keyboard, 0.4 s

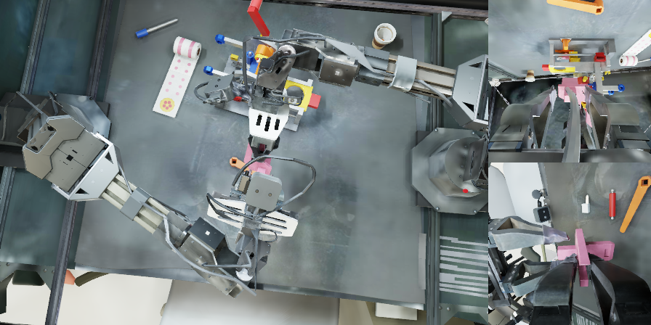R 36 695 144, -18 81 -57, 20 59 78, 7. L 35 711 103, 19 59 79, -97 -3 25, 33. Camera 919, 1 98 19, 100 -1 0

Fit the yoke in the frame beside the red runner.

R> x7 L> f1 w1 x33
